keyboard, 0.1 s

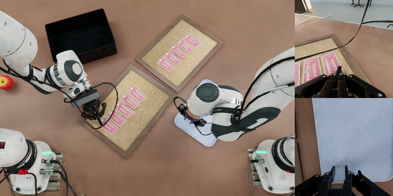R 180 1007 253, -1 100 0, 77 1 -64, 29. L -236 1018 244, 36 59 -72, -90 2 -43, 0. Camera 1038, -1 94 34, 100 1 0

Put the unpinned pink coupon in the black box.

R> a23 r4 w8 x1
